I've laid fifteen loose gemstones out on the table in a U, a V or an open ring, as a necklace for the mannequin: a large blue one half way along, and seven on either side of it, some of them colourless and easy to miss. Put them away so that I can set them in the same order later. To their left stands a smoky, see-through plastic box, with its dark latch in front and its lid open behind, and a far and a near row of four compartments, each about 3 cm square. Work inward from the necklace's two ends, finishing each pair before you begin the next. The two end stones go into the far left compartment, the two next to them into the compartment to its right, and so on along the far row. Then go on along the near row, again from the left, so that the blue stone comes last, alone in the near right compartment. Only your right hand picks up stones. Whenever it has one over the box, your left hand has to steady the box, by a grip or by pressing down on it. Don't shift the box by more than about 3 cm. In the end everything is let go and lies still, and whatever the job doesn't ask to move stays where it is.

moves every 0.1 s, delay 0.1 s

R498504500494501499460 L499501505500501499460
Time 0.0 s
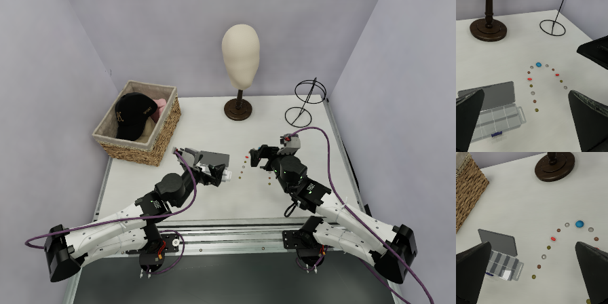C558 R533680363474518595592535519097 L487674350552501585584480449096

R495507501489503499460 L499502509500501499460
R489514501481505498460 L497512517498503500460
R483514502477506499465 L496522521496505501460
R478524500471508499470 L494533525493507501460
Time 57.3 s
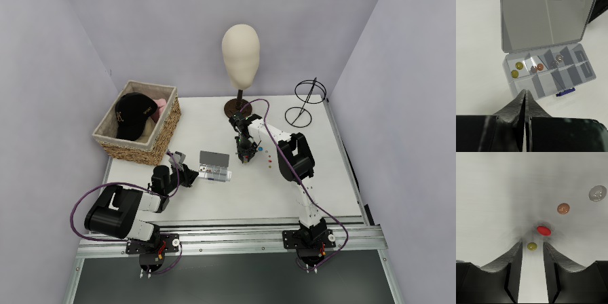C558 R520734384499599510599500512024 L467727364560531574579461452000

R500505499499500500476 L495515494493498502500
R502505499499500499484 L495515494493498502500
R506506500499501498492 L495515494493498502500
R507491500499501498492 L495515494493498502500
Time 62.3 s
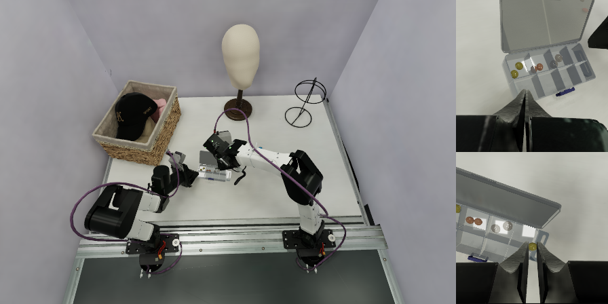C558 R496722370492586551598498518010 L467727364560531574579461452000

R494513502503499503492 L495515493493499502500
R498519500 L495515493493499502500
R502518497 L496515493493499502500
R502514498 L496515493493499502500
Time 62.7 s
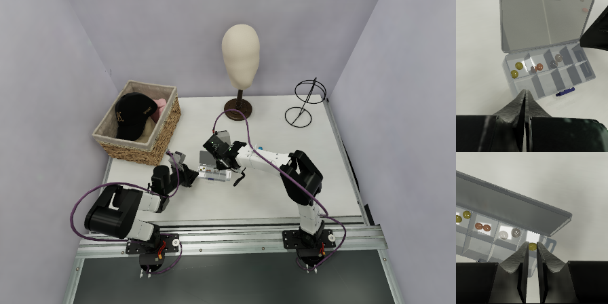C558 R494723372488584554598501519010 L467727364560531574579461452000

R502511497 L496515493493499502500
R503511497 L495515493492499502500
R504511496 L495515493493499502500
R505512496498500498492 L496515493493499502500
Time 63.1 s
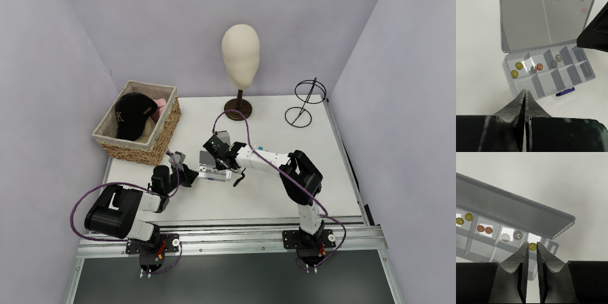C558 R493724372487583554598502519010 L467727364560531574579461452000

R505511496498500498492 L496515493493499502500
R503507497 L496515493493499502500
R501503499 L495515493493499502500
L496515493493499502500
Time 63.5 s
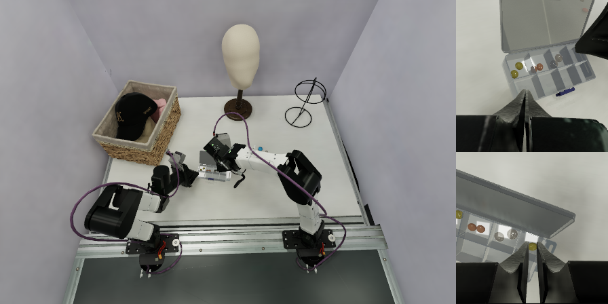C558 R495727371489584553598500519010 L467727364560531574579461452000

L496515493493499502500
L495515493493499502500
L495515493493499502500
R501501499500500500514 L496515493493499502500
R501503498499500499508 L495515493493499502500
R501490498499500499506 L496515493493499502500
R501475498 L496515493493499502500
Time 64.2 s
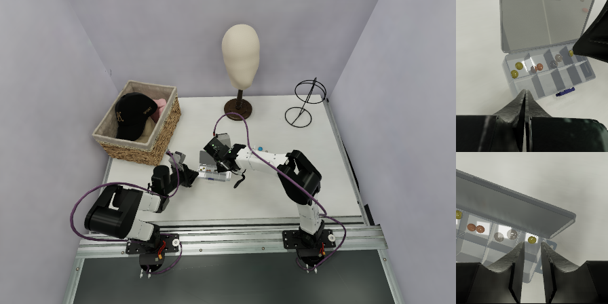C558 R495727371489584553598501519018 L467727364560531574579461452000

R518464500496499498500 L495515493493499502500
R533454505493498499500 L495515493493499502500
R560457508489497498508 L496515493493499502500
R583461513485497498508 L496515493493499502500
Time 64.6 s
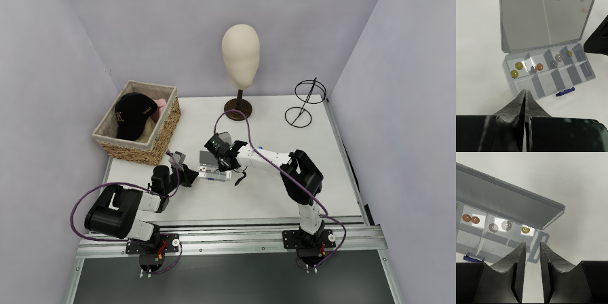C558 R499723370491587548598498521017 L467727364560531574579461452000

R594472512482495497506 L495515493493499502500
R597487505479492495500 L495515493493499502500
R591510497476489494500 L496515493493499502500
R585525492475487494500 L496515493493499502500
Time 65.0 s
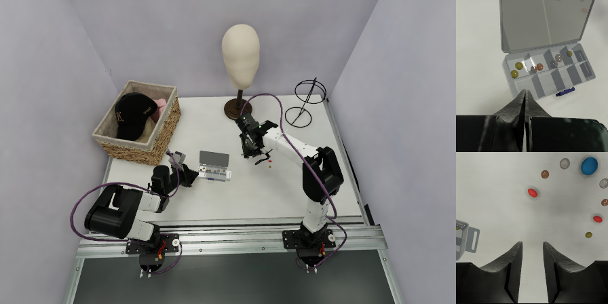C558 R527716379495593535598499519024 L467727364560531574579461452000

R559536489478488495500 L496515493493499502500
R537545487479488496500 L495515493493499502500
R515534486485491498500 L495515493493499502500
R502518488490492500500 L496515493493499502500
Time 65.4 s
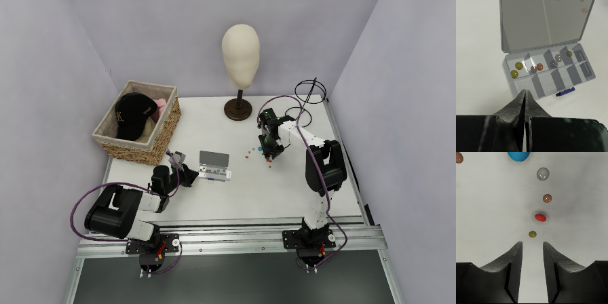C558 R547726380499599517597497525024 L467727364560531574579461452000

R500502492495496501500 L496515493493499502500
R500496496498498502500 L496515493493499502500
R500496496 L495515493493499502500
R500496496 L495515493493499502500
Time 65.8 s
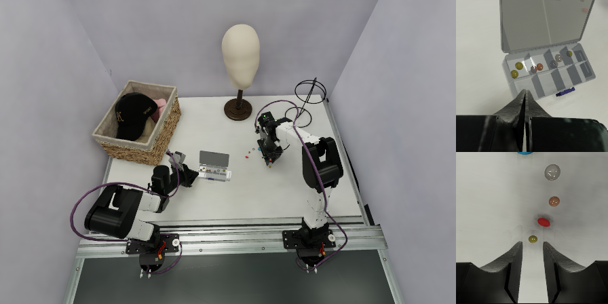C558 R547730378498599512595498530024 L467727364560531574579461452000

R500502496 L495515493493499502500
R501508497 L496515493493499502500
R501511498 L496515493493499502500
R501514498 L495515493493499502500
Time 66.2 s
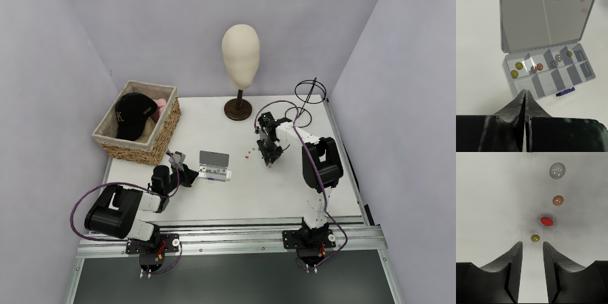C558 R547730377497599511595500531024 L467727364560531574579461452000

R501513500 L495515493493499502500
R500512501 L496515493493499502500
R500510501 L496515493493499502500
R501508501 L496515493493499502500
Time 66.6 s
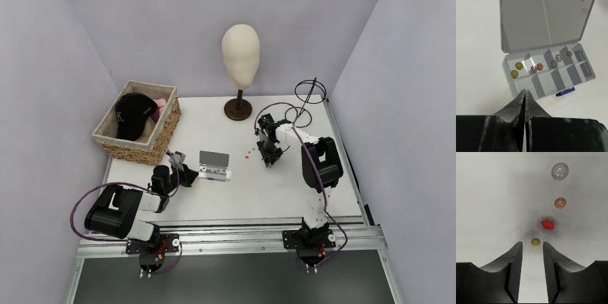C558 R547732377497599511595500531024 L467727364560531574579461452000

R501507500 L495515493493499502500
R501507500 L495515493493499502500
R501506499 L496515493493499502500
R501506499 L496515493492499502500
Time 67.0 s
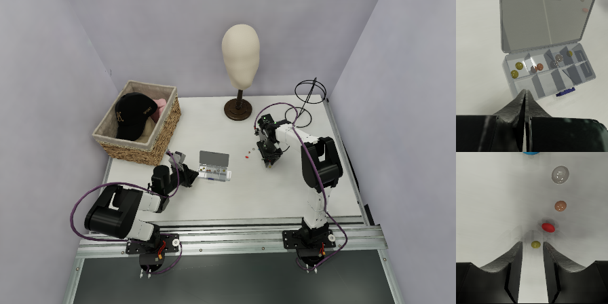C558 R547733377497599511595500531024 L467727364560531574579461452000

R501504499 L496515493493499502500
L496515493493499502500
L496515493493499502500
L496515493493499502500
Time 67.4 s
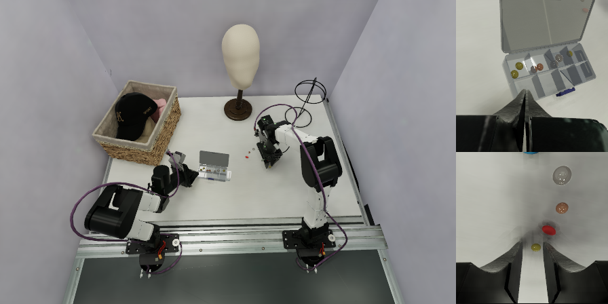C558 R547734377497599510595500531024 L467727364560531574579461452000

L495515493493499502500
L495515493493499502500
L496515493493499502500
R500502501500500499476 L496515493493499502500
R501504501500500499476 L496515493493499502500
R501504501500500499485 L496515493493499502500
R502504501500500498492 L496515493493499502500
